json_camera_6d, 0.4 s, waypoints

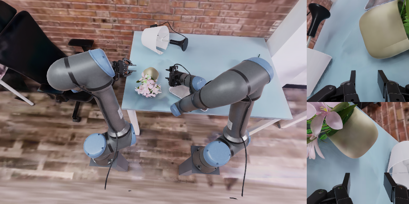R 97 -195 1141, -53 -32 79, 3 -93 -36, 52. L -139 -249 1204, 82 -8 57, -2 99 17, 34. Camera 1047, 1 -46 -89
{"right": {"position": [0.097, -0.195, 1.141], "rotation": [-0.849, 0.166, -0.502, 0.028, -0.934, -0.356], "gripper": 0.052}, "left": {"position": [-0.139, -0.249, 1.204], "rotation": [0.574, 0.149, -0.805, -0.023, 0.986, 0.167], "gripper": 0.034}}

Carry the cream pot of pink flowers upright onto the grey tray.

{"right": {"position": [0.071, -0.202, 1.166], "rotation": [-0.785, 0.331, -0.523, -0.092, -0.898, -0.430], "gripper": 0.070}, "left": {"position": [-0.116, -0.221, 1.232], "rotation": [0.601, 0.053, -0.798, 0.047, 0.994, 0.102], "gripper": 0.034}}
